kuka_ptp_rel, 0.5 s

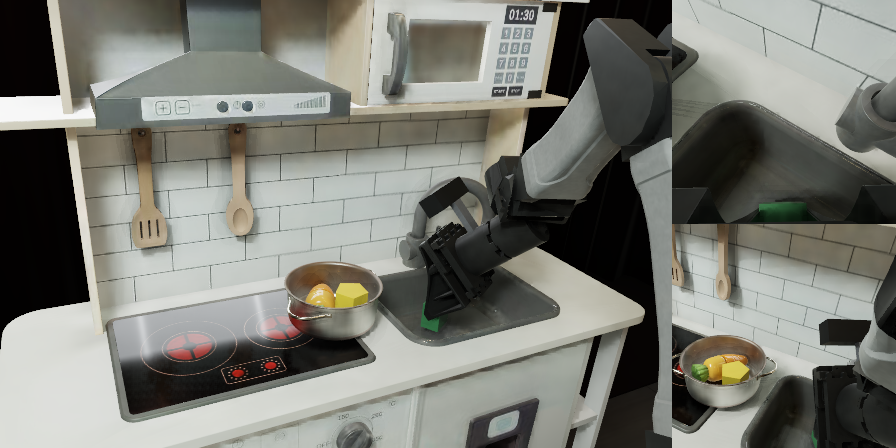R joints -22 124 76 -11 -37 -45, 461 -106 -24, 61 39 -69, 54 -84 0, 33. Camera -113 341 394, 83 -40 -38, -42 -91 5

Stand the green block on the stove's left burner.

PTP_REL {A1 5.74, A2 -14.43, A3 -6.90, A4 -1.18, A5 12.61, A6 15.45}
GRIP(0.0)
